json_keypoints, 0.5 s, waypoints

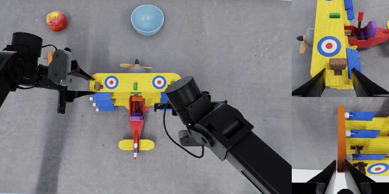R 353 -113 169, 56 0 -83, -3 100 -1, 12. L 384 147 164, 9 -75 -66, -98 3 -17, 35. Camera 145 -8 766, 32 0 -95, 1 -100 0
{"right": {"points": [285.1, -113.1, 268.6, 353.2, -128.8, 169.7, 352.3, -96.5, 169.2]}, "left": {"points": [372.2, 236.9, 242.4, 356.4, 147.7, 158.9, 410.8, 146.3, 168.4]}}

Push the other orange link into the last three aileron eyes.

{"right": {"points": [284.9, -113.1, 268.5, 352.9, -122.6, 169.6, 352.3, -102.6, 169.3]}, "left": {"points": [341.9, 278.2, 239.9, 352.6, 183.9, 161.5, 405.5, 198.0, 171.5]}}
